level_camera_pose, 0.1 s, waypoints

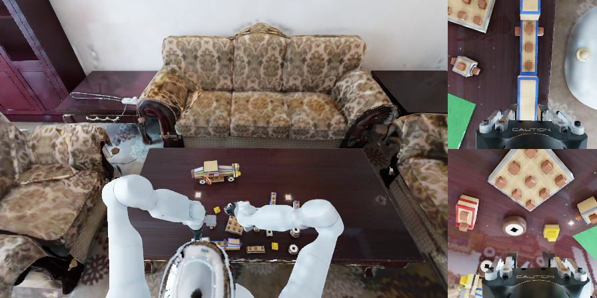R -3 1165 695, -32 72 62, -89 0 -45, 43. L -155 1178 495, -2 100 0, 2 0 -100, 31. Camera 1262, -2 71 70, 100 3 0
R499791424468572562411500455043 L461795374498600500502500400031

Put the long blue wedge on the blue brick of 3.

R499791424468572561411500455043 L461795373498600500500500400000
